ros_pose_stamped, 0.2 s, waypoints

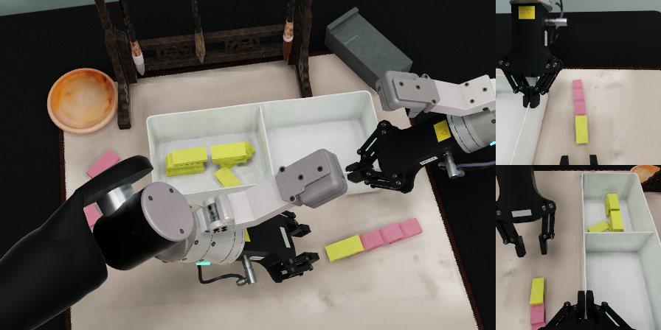R 490 -141 69, 0 76 -64, 100 0 0, 2. L 409 -66 61, 11 -67 -73, -99 -14 -2, 28. Camera 161 35 804, 44 -6 -90, -13 -99 0
right_pose: {position: {x: 0.4902, y: -0.1409, z: 0.0690}, orientation: {x: -0.640, y: -0.642, z: -0.299, w: 0.298}}
right_gripper: {position: 0.0021}
left_pose: {position: {x: 0.4092, y: -0.0662, z: 0.0613}, orientation: {x: 0.700, y: -0.613, z: 0.281, w: 0.234}}
left_gripper: {position: 0.0283}

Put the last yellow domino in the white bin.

right_pose: {position: {x: 0.4903, y: -0.1412, z: 0.0690}, orientation: {x: -0.640, y: -0.643, z: -0.298, w: 0.298}}
right_gripper: {position: 0.0000}
left_pose: {position: {x: 0.4069, y: -0.0706, z: 0.0547}, orientation: {x: 0.699, y: -0.610, z: 0.282, w: 0.243}}
left_gripper: {position: 0.0278}
